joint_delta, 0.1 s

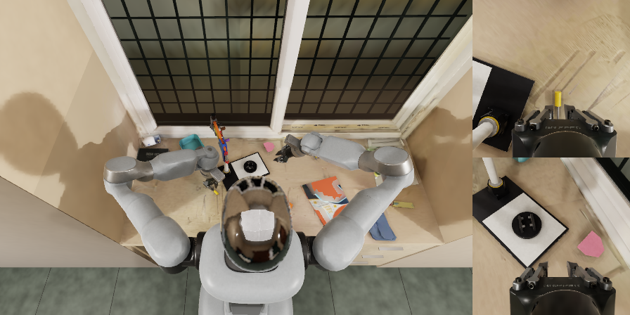R joints 27 46 -97 87 66 -20 -20, 557 -155 97, 29 42 -86, 91 -40 11, 31. L joints -11 -45 78 -99 4 14 66, 402 163 44, -4 -4 -100, -71 71 0, 19. Camera -151 26 1309, 50 2 -86, 0 -100 -2

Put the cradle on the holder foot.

R511457501538512481549495 L499501499500499502501499
